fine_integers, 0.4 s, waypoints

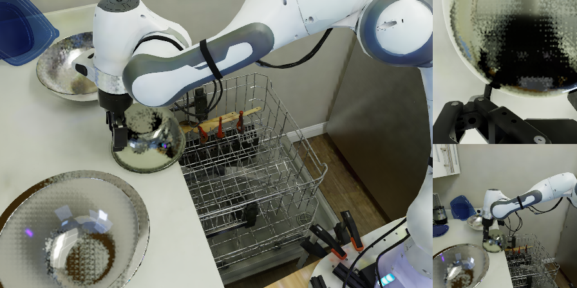R 495 -529 62, 23 -4 -97, 10 99 -2, 85. Camera 521 89 759, -27 -56 -79, -90 43 0
49483,-52864,6204,1443,29043,-405,8486

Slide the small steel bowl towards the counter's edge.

48170,-51773,5773,1431,28799,-120,8564
